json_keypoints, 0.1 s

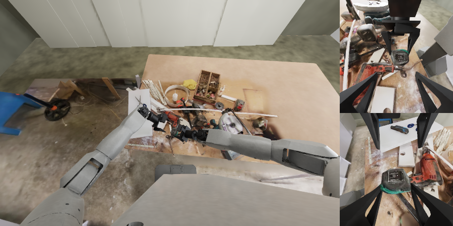R 397 9 135, 29 72 -62, 93 -37 0, 64. L 436 89 179, -25 -72 -64, -94 34 -1, 88. Base. Camera 163 58 949, 44 1 -90, 0 -100 -1
{"right": {"points": [362.2, -78.0, 210.4, 358.4, 24.5, 135.3, 436.2, -6.8, 135.5]}, "left": {"points": [466.7, 175.5, 256.5, 385.6, 107.3, 178.6, 487.0, 70.3, 180.2]}, "base": [0.0, 0.0, 0.000]}

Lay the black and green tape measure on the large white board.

{"right": {"points": [362.1, -77.7, 210.7, 366.9, 21.2, 135.5, 427.6, -3.2, 135.6]}, "left": {"points": [453.6, 161.9, 239.6, 375.8, 90.3, 161.2, 479.3, 58.4, 162.4]}}
